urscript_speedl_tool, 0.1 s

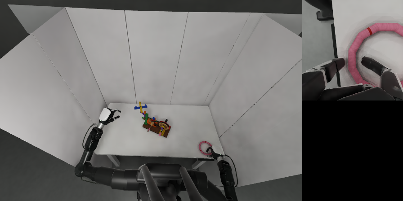R 529 1180 357, -26 96 2, 11 1 99, 26, tips -8 126 177, -6 174 177, -9 119 109, -35 125 113, -59 129 105. L -249 868 574, 66 58 47, 25 -76 60, 27, tips 8 125 180, 8 175 178, 12 121 112, 39 124 115, 64 129 106. Camera 1200, 1 77 64, 100 -1 0

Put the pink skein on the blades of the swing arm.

speedl(in_tool([-0.006, 0.000, 0.027, 0.00, 0.00, 0.00]), a=5) # right
rq_move(177) # right
set_thumb([0.000, 0.000, 0.000]) # right
set_index([0.000, 0.000, 0.000]) # right
set_middle([0.000, 0.000, 0.000]) # right
set_ring([0.000, 0.000, 0.000]) # right
set_little([0.000, 0.000, 0.000]) # right
speedl(in_tool([0.000, 0.000, 0.000, 0.00, 0.00, 0.00]), a=5) # left
rq_move(177) # left
set_thumb([0.000, 0.000, 0.000]) # left
set_index([0.000, 0.000, 0.000]) # left
set_middle([0.000, 0.000, 0.000]) # left
set_ring([0.000, 0.000, 0.000]) # left
set_little([0.000, 0.000, 0.000]) # left
